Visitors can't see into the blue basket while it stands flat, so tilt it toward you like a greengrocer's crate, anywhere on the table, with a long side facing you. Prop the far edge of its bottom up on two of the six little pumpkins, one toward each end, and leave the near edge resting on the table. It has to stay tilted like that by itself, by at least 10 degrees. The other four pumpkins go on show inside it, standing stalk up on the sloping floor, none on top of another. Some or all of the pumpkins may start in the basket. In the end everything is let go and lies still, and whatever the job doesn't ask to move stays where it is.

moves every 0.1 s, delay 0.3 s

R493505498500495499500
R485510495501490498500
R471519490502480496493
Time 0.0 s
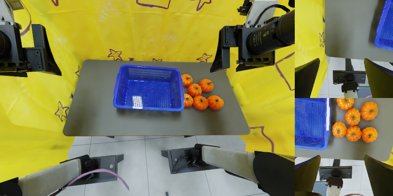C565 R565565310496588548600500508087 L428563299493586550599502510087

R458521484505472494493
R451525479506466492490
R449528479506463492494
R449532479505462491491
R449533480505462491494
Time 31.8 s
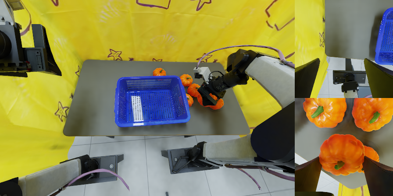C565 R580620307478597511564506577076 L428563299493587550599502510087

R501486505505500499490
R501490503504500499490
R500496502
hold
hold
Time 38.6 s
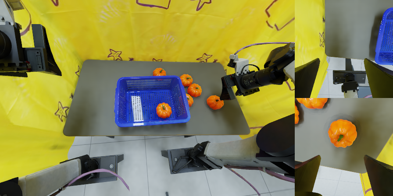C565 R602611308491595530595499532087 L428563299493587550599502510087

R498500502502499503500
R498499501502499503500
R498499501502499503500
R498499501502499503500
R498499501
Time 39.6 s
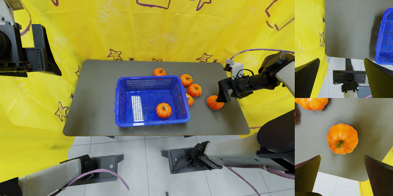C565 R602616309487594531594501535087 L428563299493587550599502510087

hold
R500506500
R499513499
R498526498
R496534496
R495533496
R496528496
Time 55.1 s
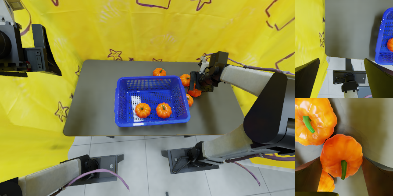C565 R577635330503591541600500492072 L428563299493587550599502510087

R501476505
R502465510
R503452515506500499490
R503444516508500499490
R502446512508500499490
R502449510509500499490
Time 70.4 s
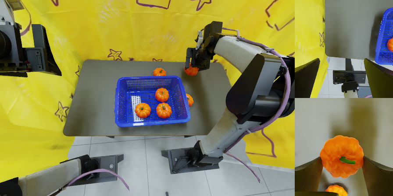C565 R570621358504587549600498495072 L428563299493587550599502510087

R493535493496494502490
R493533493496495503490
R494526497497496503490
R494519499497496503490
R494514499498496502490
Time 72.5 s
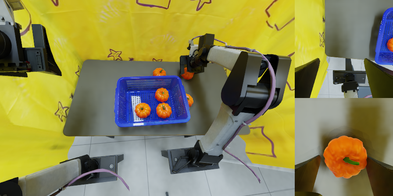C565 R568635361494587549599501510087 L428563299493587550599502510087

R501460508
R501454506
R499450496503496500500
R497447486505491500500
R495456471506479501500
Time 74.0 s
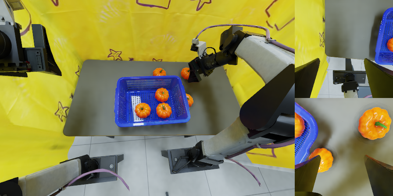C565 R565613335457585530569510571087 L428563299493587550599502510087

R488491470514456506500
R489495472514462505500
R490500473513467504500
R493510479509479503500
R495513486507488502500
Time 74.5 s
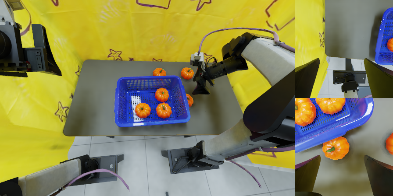C565 R561611319439579506522510597087 L428563299493587550599502510087

R497507492506494501500
R497499494504497501500
R497494494
R497493495
R497493495
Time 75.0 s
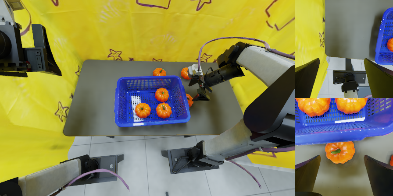C565 R559617314436577497499503600087 L428563299493587550599502510087

R497493495
R498494496
R498496497
R499499498
hold
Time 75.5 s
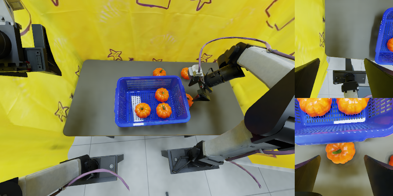C565 R559616313436577498498501600087 L428563299493587550599502510087

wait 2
R501507496499500497500
R502515493499500494500
R504526492499500492500
R506534491498501491500
R504534492497501493500
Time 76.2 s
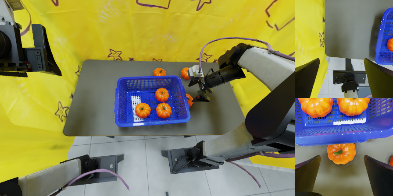C565 R559617312436577499498500600087 L428563299493587550599502510087

R502530494497500495500
R501524497497500496500
R500523498497500497500
R500524500496500498500
R499525502495500499500
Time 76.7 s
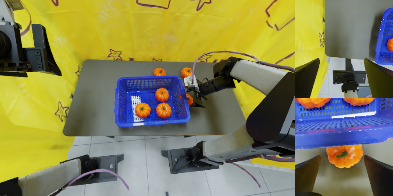C565 R560628310441581501499498600087 L428563299493587550599502510087

R499521501495500499500
R498515498495500499500
R499510498496500499500
R499510498496500499500
R499509498496500498500
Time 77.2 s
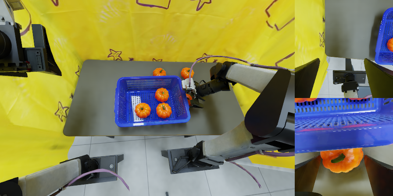C565 R561633312441581502499497600087 L428563299493587550599502510087

R499509498496500499500
R499508498496500499500
R500506499
R500503500
hold
hold
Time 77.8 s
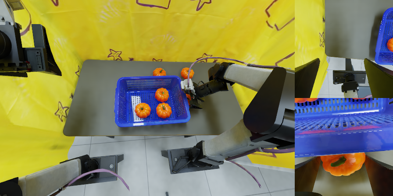C565 R560635311442581499499501600087 L428563299493587550599502510087

hold
R499500500
R497500500
R497500499500500500460
R498500498500500500460
R499499498500500500460
R499499498500500500460
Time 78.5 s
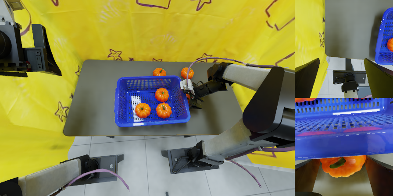C565 R560636311442582498499501600083 L428563299493587550599502510087

R499499499500500500460
R499499499500500500460
R506493501
R512487504
R520478507
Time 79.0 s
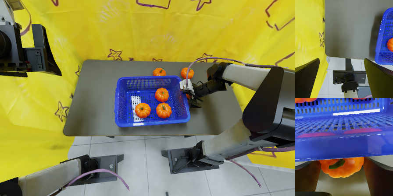C565 R560636311442582498499501600078 L428563299493587550599502510087

R527471516505499499490
R525462516506499499490
R520456513505498499490
R514458509505498499490
R512463506507499498490
R509475505507499498490
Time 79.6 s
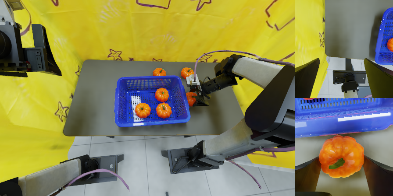C565 R564626310442581495500506600078 L428563299493587550599502510087

R508480506507499498490
R508484508507499498490
R507485507507499498490
R507486507507499498490
R507486507506500498490
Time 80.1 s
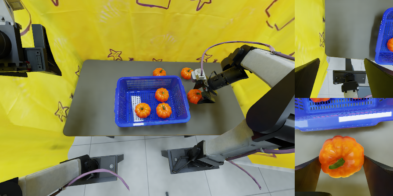C565 R566619310441581494499507600078 L428563299493587550599502510087

R506488506505500499490
R504493504503500499490
R501497501
hold
hold
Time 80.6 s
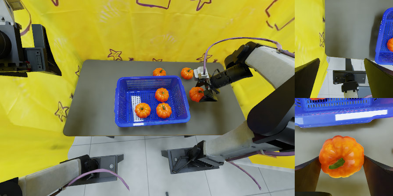C565 R568616312442582498499502600078 L428563299493587550599502510087

hold
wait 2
R500492500
R500483500
R491472503501502500490
R482465504502503500490
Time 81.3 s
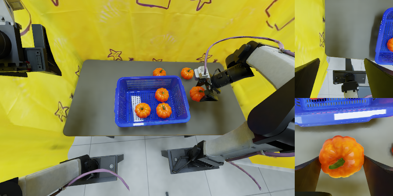C565 R568615311442582498499502600078 L428563299493587550599502510087

R461472505501515500490
R443482507500527501490
R426494502496537504490
R418503492488542508490
R417509489484546510490
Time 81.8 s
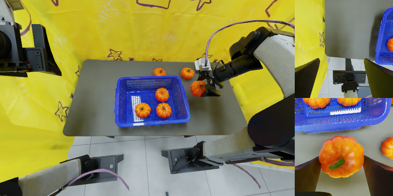C565 R562604314446584507503494600078 L428563299493587550599502510087

R421513488482549508490
R426516490483551506490
R429517493484552504490
R439523497487553503490
R446529503489554501490
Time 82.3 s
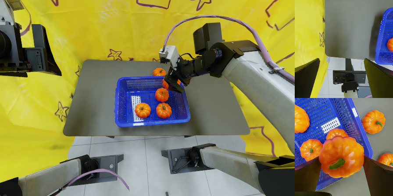C565 R526599318448579533540489591078 L428563299493587550599502510087

R462541508493543500490
R474547510497531500490
R492556506498520499490
R504570497496512496490
R508567493494507495490
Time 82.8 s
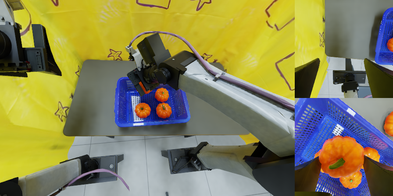C565 R499606316463581546578500562078 L428563299493587550599502510087

R507557492494504495490
R505545493496503496490
R504541494497503497490
R505540493496502496490
R505539492496502496490
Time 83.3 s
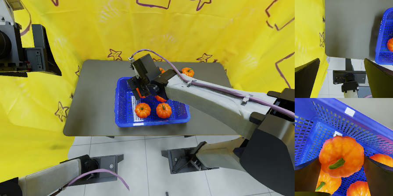C565 R498622318468580551585501553078 L428563299493587550599502510087

R504532494496502496490
R502526496496502496490
R502521497497502496490
R501518497497502497490
R501515497498502498514
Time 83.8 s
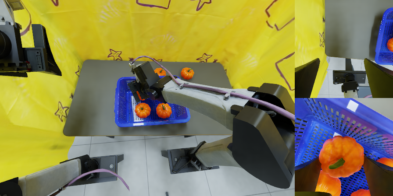C565 R498630318468580551585501552078 L428563299493587550599502510087

R500514497498502498510
R501515497498502498509
R501515497498502498500
R501513497498501498500
R502510496
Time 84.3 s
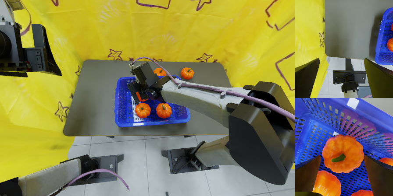C565 R498631318469581550586501552086 L428563299493587550599502510087

R502506497
R502504497
R501503498
R501502499
hold
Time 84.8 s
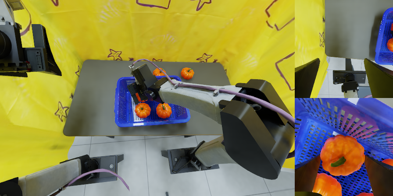C565 R498634318471582549586500551087 L428563299493587550599502510087

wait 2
R498492503
R496484506
R494473508
R490461513503500502500
R490452513504500503500
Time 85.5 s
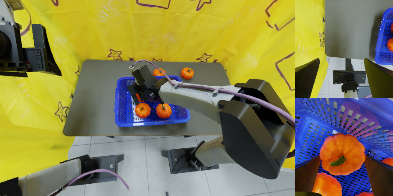C565 R499635317472583548586500551087 L428563299493587550599502510087

R491445511504500503500
R492430507506500504500
R493415503507500506500
R498423489509490504494
R503437478511480502494
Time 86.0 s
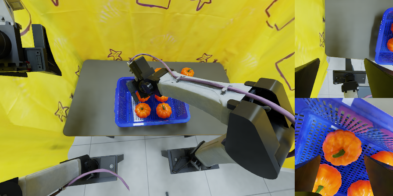C565 R499627317477587543586498551087 L428563299493587550599502510087

R509459464509470497490
R512475455508464494493
R514488449506460491489
R514491448506459490492
R513491449506458490489
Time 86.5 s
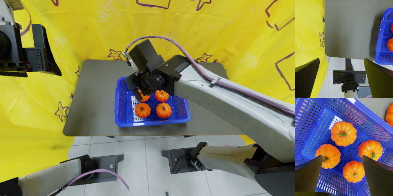C565 R501606309470584545576493564077 L428563299493587550599502510087

R513491449506458491493
R512492453506458492489
R511493457506459492493
R509497461505464493492
R509501463505470495500
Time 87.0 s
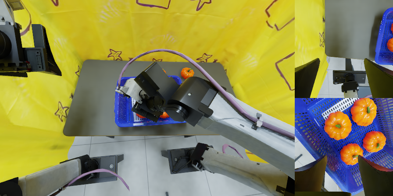C565 R508605287465588531535481592060 L428563299493587550599502510087

R506508475503480498500
R504513486502489500500
R502509495501495501500
R501502497501497501500
R499496498501497502500
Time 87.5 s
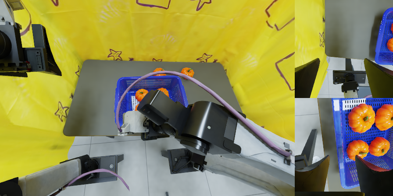C565 R512607273463590522496475597051 L428563299493587550599502510087

R499495499501497503500
R499495499501497503500
R499495499501497503500
R499495499
R499498499
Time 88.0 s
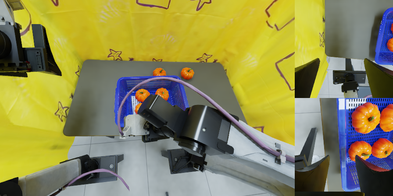C565 R513610272464591521494475597051 L428563299493587550599502510087

hold
hold
hold
hold
hold
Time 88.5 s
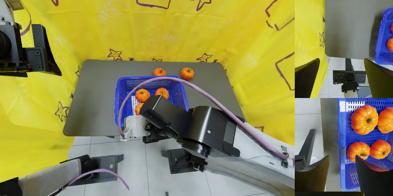C565 R512609272462590521492474596051 L428563299493587550599502510087

R500508502
R500516504500501500500
R502524506
R503528507
R503526506
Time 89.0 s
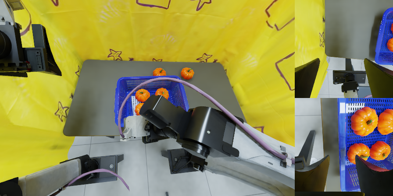C565 R511610272460589521492474596051 L428563299493587550599502510087

R503525504498500497500
R502522503498500497500
R502521503499500497500
R502515502499500497500
R503510501499500497500
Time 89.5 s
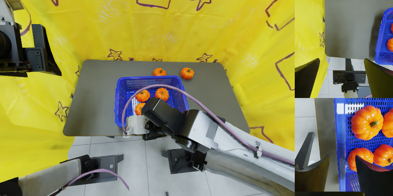C565 R512619275460589522494473596051 L428563299493587550599502510087

R502505501
R502504500
R502504500
R502504500
R502504500
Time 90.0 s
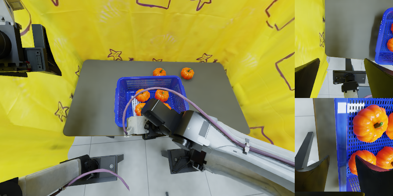C565 R512623275460589522493474596051 L428563299493587550599502510087

R501502500
hold
hold
hold
hold
R500500501500500500460
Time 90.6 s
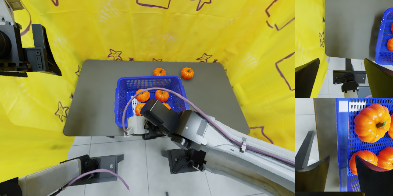C565 R512624275462590521492475596051 L428563299493587550599502510087

R500500501500500500460
R500500501500500500467
R500499500500500500486
R500500500500500500486
R500500500500500500487
R500498499503500500490
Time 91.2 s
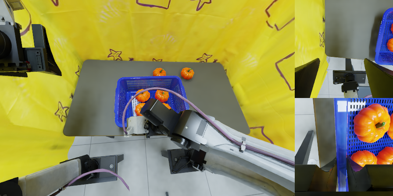C565 R512624275462590521492474596014 L428563299493587550599502510087

R500496498507500501490
R506491500510501501490
R512485503512501501490
R528485514512502501490
R539487525513502502490
R549492531513500501490
R550495530512496500490
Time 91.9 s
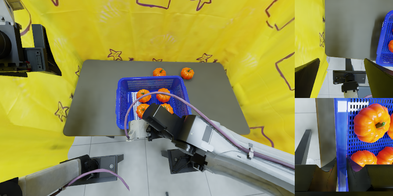C565 R515623274462589525492470595014 L428563299493587550599502510087

R547496527512492500490
R544495526512489500490
R536494523511487501490
R529494521511485501490
R516493517510484501490
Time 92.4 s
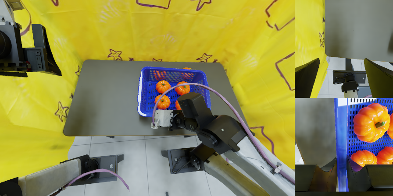C565 R538623285466586538504461592014 L428563299493587550599502510087

R508493514509485501490
R498493510508487501490
R494491508507490502490
R493491506506492502490
R494492505505494502490
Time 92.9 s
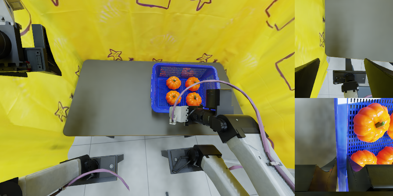C565 R552624291465584541500456590014 L428563299493587550599502510087

R494492505505495502490
R494492505504496502490
R495493504504497502490
R497493504503498501490
R498494504503499500490
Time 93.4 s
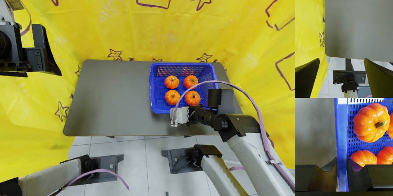C565 R552624292462583541495454589014 L428563299493587550599502510087

R499495504
R500495504
R501496502
R501497502
R501497502
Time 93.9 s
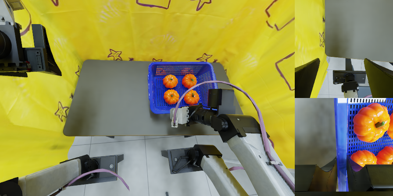C565 R551623292460581542494452587014 L428563299493587550599502510087

R501497502
R501497502
R501497502
R501498501
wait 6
R499501504
R499501509
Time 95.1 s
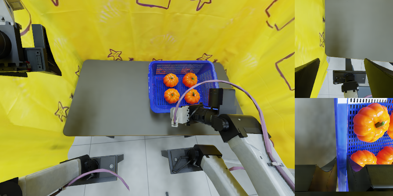C565 R551622293460581543494451587014 L428563299493587550599502510087

R499501513
R498501513
R497501512
R497501512
R498505508
R499510504
R499513500
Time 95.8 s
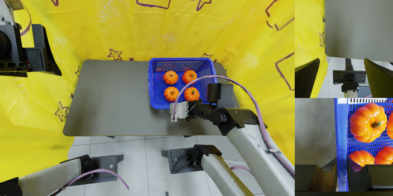C565 R551622298461581544494450587014 L428563299493587550599502510087

R498517497
R498519493496500499490
R498520490494500499490
R499519488494500500490
R500518489495500500490
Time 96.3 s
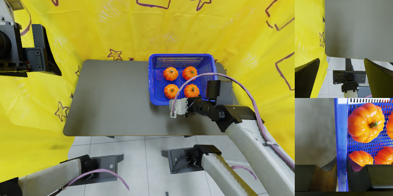C565 R551621302461579547494447584014 L428563299493587550599502510087

R500517490495500500490
R500516490495500500490
R500512492496500500537
R500508495498500500537
R500506496498500500528
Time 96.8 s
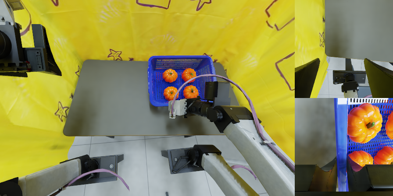C565 R550624301461580545494449586014 L428563299493587550599502510087

R500507494497500500500
R500505495
R500504496
R500503497
R500500500494500500500
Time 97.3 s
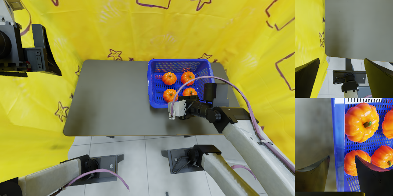C565 R550625301461580545494449586050 L428563299493587550599502510087

R499498503489500500500
R499490510482500499500
R499481518479500498500
R500481518476500498500
R501484515473500498500
